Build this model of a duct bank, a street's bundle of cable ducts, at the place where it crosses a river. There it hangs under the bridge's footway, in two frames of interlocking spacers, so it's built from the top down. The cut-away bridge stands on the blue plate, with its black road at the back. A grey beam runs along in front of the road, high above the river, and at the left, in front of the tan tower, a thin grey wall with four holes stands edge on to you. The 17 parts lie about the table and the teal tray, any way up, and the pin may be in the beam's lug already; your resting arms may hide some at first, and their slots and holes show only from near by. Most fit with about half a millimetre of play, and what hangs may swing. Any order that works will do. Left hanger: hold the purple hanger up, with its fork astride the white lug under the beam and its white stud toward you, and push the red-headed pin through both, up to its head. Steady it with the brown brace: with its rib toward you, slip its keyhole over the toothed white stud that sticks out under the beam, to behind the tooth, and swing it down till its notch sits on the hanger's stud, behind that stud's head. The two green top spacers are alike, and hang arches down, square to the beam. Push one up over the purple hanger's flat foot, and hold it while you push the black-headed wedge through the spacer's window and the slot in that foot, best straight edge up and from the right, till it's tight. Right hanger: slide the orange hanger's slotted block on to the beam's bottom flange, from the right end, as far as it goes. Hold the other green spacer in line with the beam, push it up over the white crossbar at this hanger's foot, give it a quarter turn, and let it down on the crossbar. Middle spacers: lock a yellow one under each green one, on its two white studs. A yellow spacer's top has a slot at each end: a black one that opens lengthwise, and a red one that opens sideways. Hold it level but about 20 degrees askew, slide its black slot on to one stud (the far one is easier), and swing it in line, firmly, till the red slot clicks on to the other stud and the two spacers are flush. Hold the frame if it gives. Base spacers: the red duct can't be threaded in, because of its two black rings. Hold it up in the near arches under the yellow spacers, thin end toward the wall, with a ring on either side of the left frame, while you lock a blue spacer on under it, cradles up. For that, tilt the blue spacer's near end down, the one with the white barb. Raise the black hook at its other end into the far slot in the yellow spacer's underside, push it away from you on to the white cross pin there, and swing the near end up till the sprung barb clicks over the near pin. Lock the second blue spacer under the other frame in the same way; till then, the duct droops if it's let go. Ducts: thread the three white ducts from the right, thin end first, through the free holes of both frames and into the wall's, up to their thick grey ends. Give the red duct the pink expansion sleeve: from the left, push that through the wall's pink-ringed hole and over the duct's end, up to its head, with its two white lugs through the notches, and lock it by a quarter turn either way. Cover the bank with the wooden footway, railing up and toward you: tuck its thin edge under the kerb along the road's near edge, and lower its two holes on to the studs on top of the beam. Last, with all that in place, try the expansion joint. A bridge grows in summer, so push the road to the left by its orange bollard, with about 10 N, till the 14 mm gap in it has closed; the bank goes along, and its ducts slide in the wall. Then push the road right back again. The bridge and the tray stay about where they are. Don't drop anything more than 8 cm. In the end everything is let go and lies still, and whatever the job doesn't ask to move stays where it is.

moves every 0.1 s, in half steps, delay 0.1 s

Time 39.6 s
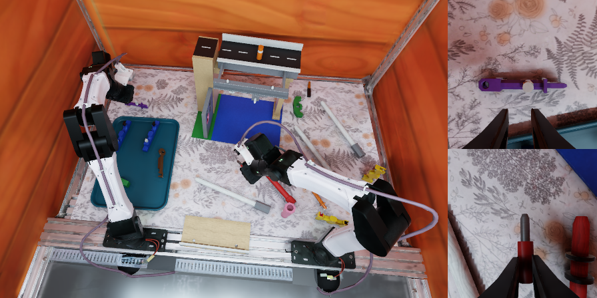C563 R524720342467587536574500567012 L411721416511591539597499474021

R500524498 L506508496497498492500
R500524498 L506508496498498494500
R500524498 L506508496498498494500
R500524498 L506508496498500494500
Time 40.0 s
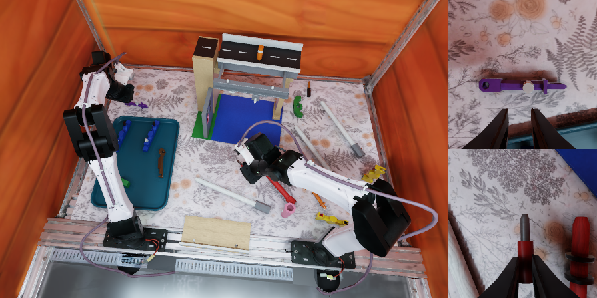C563 R524720342467587537574500567012 L411721416511591539597499475021

R502522496 L504508496
R502514496 L504508496
R500504500 L502508498
L502504498
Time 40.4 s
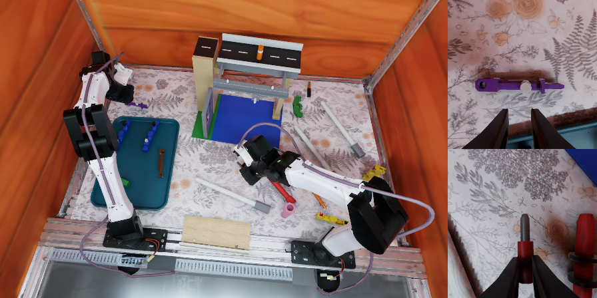C563 R524722342468588536574500567012 L412721416513591539597496476021

L502504498
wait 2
L504512504
L509518507
L511524509500502500500
L513522511
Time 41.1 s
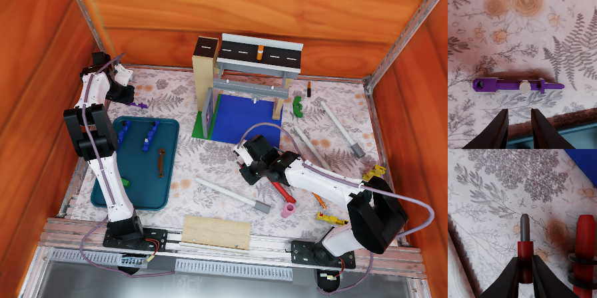C563 R524722342468588536574500567012 L412723416514592538597495476021

L513518513
L513516517506504502500
L514518519506504502500
L516520519506504502500
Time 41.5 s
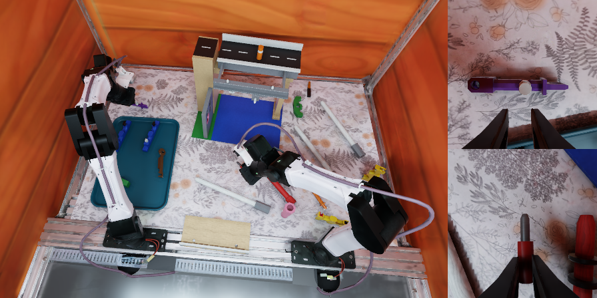C563 R524722342468588536574500567012 L412725416514592536597494476021

L516514519506504502500
L515508517506504502500
L513502515506504502500
L511500515506502502500
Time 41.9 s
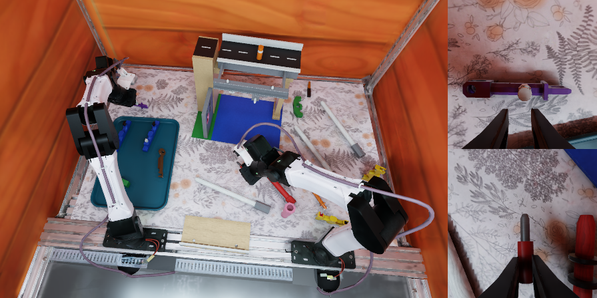C563 R524722342468588536574500567012 L412728416514592536597494476021

L511500513506502502500
L511500511
L507500507
L500498504
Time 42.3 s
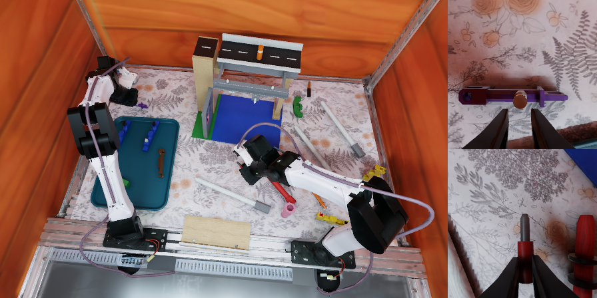C563 R524722342468588536574500567012 L414728418515591538597495474021

hold
hold
hold
hold
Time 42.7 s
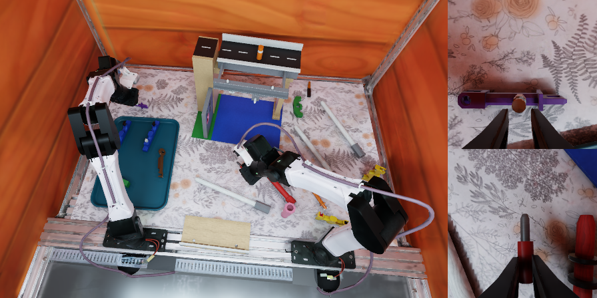C563 R524722342468588536574500567012 L414728418515591539597496474021

hold
L498500500
hold
L496504500498500502500
L492508503498498504500
L492510503
L492514505
L493514507
L495516506
L493506513502498506500
L491498519504498506500
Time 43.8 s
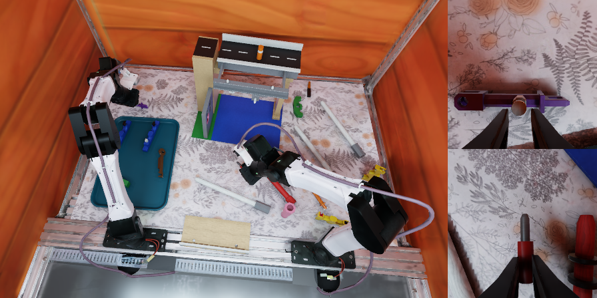C563 R524722342468588536574500567012 L414730418515591538597495474021

L493502517504500506500
L497506514502500504500
L499510514
L501512512500500502500
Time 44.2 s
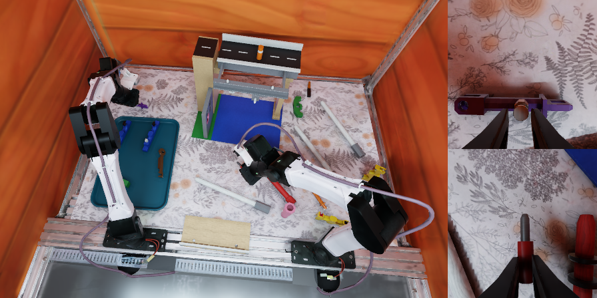C563 R524723342468588536574500567012 L414731419515591539597495475021

L503512510
L505510508500502500500
L505504508
L505502508
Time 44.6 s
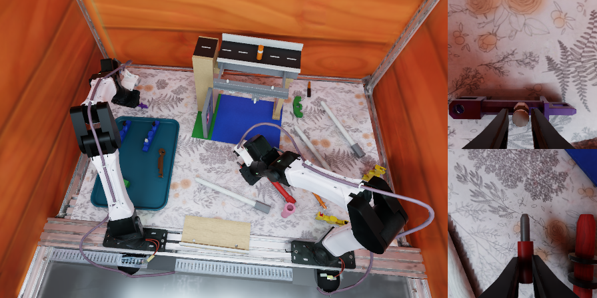C563 R524723342468588536574500567012 L414732419515591538597495475021

L505502508
L503502508
L503502508
L505502508
L505500508
L503494508
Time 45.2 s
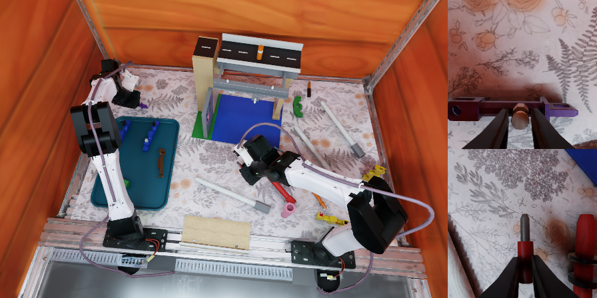C563 R524723342468588536574500567012 L414733419515592537597495475021

L501492508
L498494506
L498496504
hold
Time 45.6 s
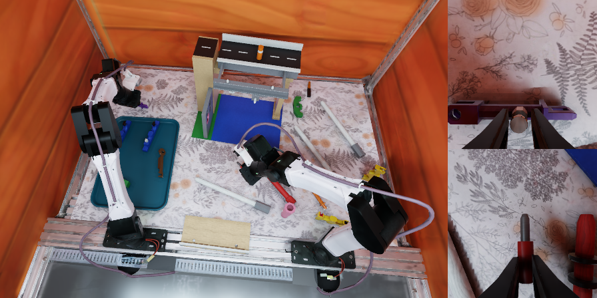C563 R524723342468588536574500567012 L415733420515591538596495474021

hold
hold
L500500500500500500479
L500500500500500500479
L500500500500500500489
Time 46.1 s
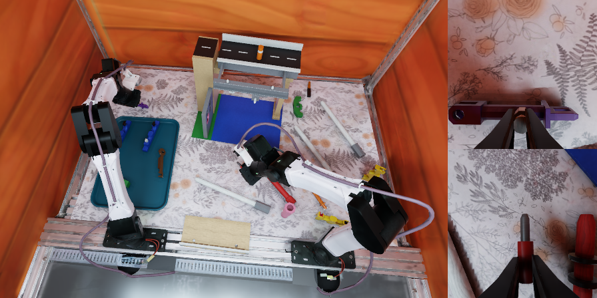C563 R524723342468588536574500567012 L415733420515591538596495474011

L500500500500500500489
L500500500500500500489
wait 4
R521502488496498502490 L500482494498500500490
R544504476490498503490 L503466488
R577488458483498511490 L503438486
R603472435478496520490 L504416480
R578442452484504521490 L518410476496506502490
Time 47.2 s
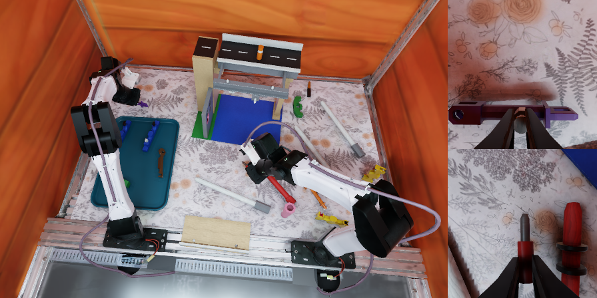C563 R529722342468588534575502566012 L414731421515591539596495474011

R542426473491510519490 L534416469498512506490
R498416496493520513490 L564424469509524513490
R475396516495532512490 L587418479524534522490
R470364529499548518490 L612410473539544531490
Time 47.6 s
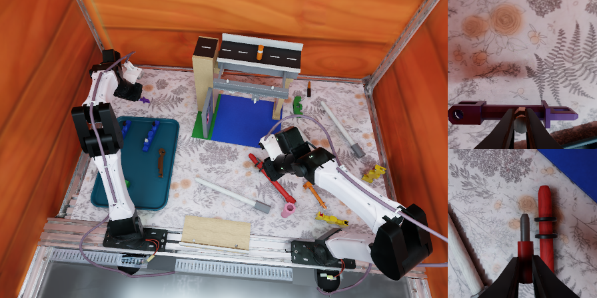C563 R539709341463586535581511558012 L421723420516591538595497468011

R476358526499558518490 L624406476551550538490
R491360519498566520490 L625406464560552541490
R499362512498570522490 L621404460566552541490
R495384518496570526490 L608408445569550539490
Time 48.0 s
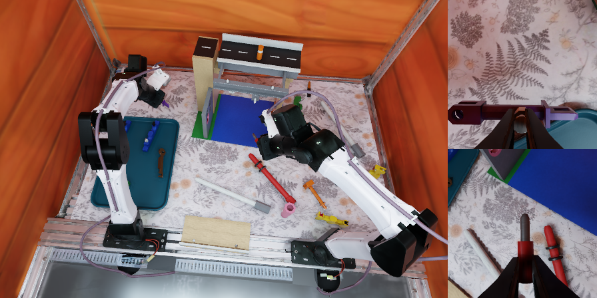C563 R532682347462579548590520539012 L445715411518586548581515443011

R490406527494568529490 L601410436573546538490
R468448557495562533490 L590416420575544534490
R449476582497556534490 L585418413579542532490
R432514606495548535490 L570424402580540528490
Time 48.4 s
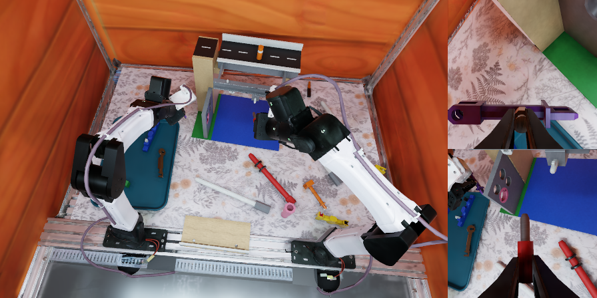C563 R527666353466573559593534512012 L465709396524574563557542429011

R420530625499544536490 L560430395582536523490
R419532619503538536490 L545438386584534519490
R427526610507534536490 L534442381586530515490
R443508585509526531490 L528442399583526511490
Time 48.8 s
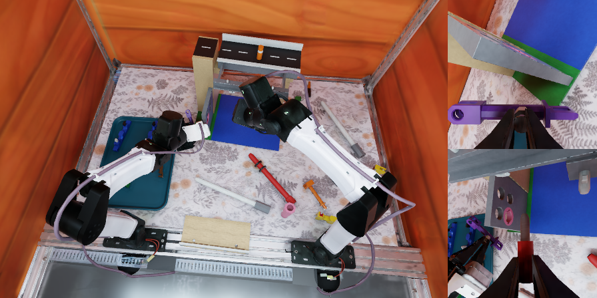C563 R515676368470575559590543491012 L478708373537556575532568434011

R457492570512522527490 L526436424583524507490
R474480546512516521490 L545422480581518507490
R484476531513510515490 L562416517581514509490
R490476523511508511490 L587420559579512512490
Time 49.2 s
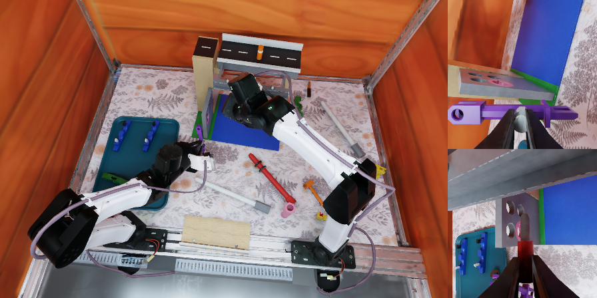C563 R509679376468572562585551484012 L487707360550535579514587453011

R494480521511506509490 L599428582579508512490
R495482518509506507490 L595424587577504506490
R495484518508506505490 L584422575574504500490
R497486514508504505490 L552414574560500495490
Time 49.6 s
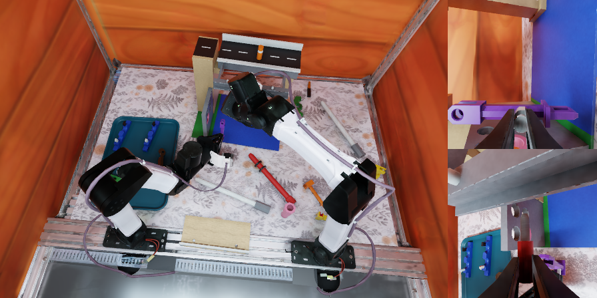C563 R509678377467571563583553484012 L503710369555525580498596472011

R497490510506502504490 L531414584548498494490
R500492496502498502490 L509402590535494491490
R505496484496496498490 L497406587525494490490
R505498482496496498490 L488434555515496493490
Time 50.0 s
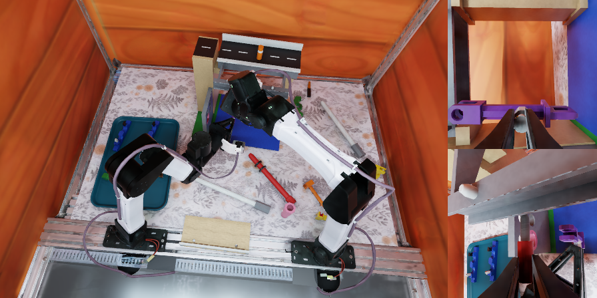C563 R508676379467567566582556485012 L513703381557508582497600493011

R505498484496496498490 L490468525508498497490
R507498483496496498490 L492498505
R507498483496496498490 L492502503
R505498482496496498490 L490498503
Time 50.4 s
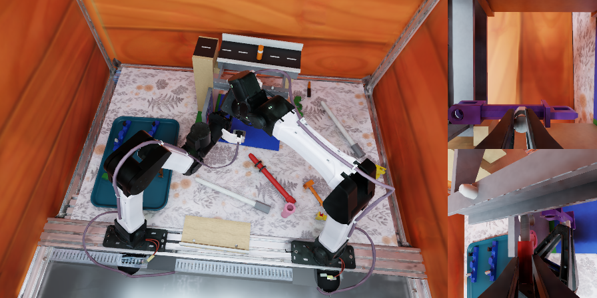C563 R508676379467567566582556485012 L512695388556500583501600500011

R505498482496496498490 L490496503
R505498484496496498490 L490494503
R507498485 L490494503
R505496486 L492494501
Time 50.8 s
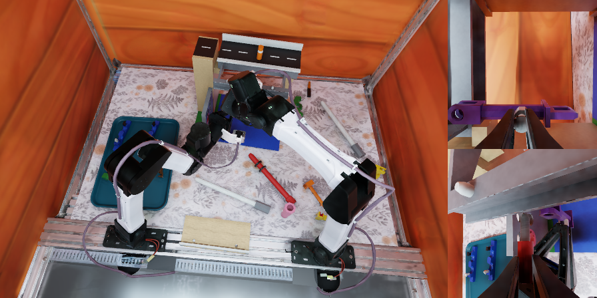C563 R508677378467568565582555484012 L512696388556500583500600500011

R503492488 L494494500
R501492492 L496494498
R500500496 L496494498
R500506498 L498496498
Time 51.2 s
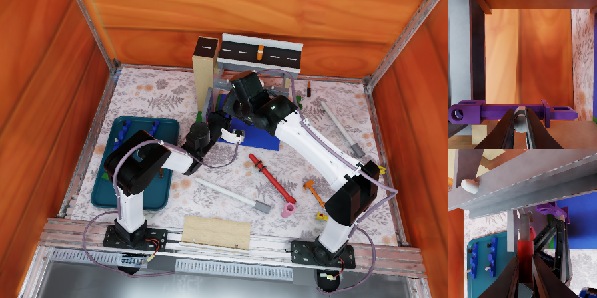C563 R509675377466568565582555485012 L512696388556500583500600500011

R498508500 L498494496
R500508500 L498496496
R500508500 L498496496
R500508502 L498494498
R500508502 L500492498
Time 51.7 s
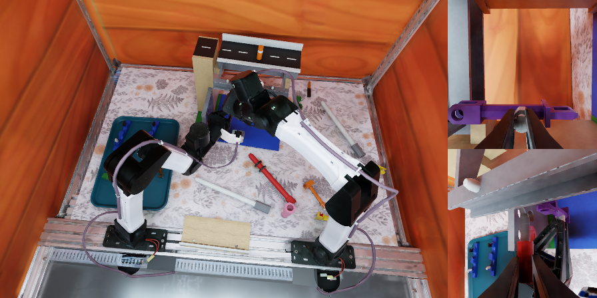C563 R509675377466568565582555485012 L511696388556501583500600499011

R500508502 L500494500
R500508500
R498506500
hold
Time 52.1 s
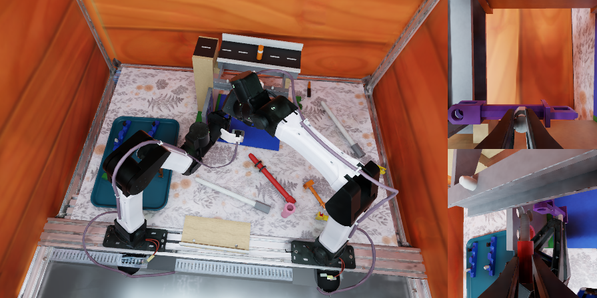C563 R509676376466569564582555485012 L511696388556500583500600500011

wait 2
L496496498
L490494495500502500490
L490492495
L494490498
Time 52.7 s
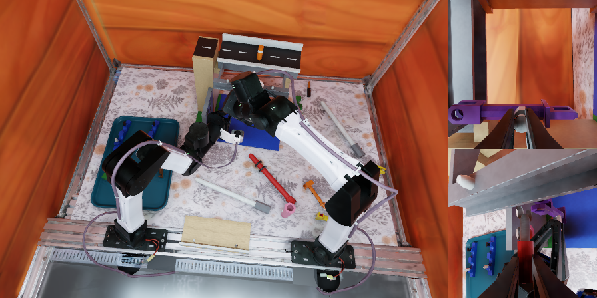C563 R509676376466569564582555485012 L510695388556500583500600500011

L500492502
hold
hold
hold
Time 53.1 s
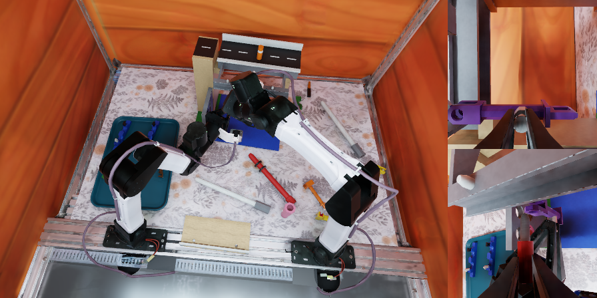C563 R509676376466569564582555485012 L510694388556499583500600500011

hold
hold
L502496502
L502496502
